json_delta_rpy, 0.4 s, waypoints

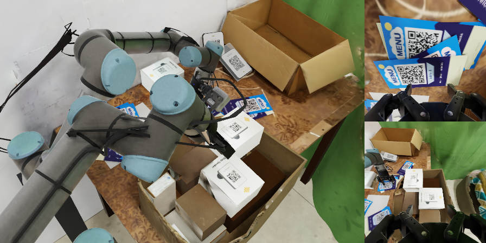R 379 -269 431, 47 2 -88, 2 -100 -1, 88. L 616 117 39, -47 -4 -88, 9 -100 0, 88. Camera -18 -615 1126, 41 50 -76, 77 -63 0

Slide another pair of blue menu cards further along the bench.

{"left": {"position": {"x": -17.7, "y": -1.9, "z": 20.8}, "rotation": {"roll": 1.0, "pitch": -8.4, "yaw": -0.1}}}
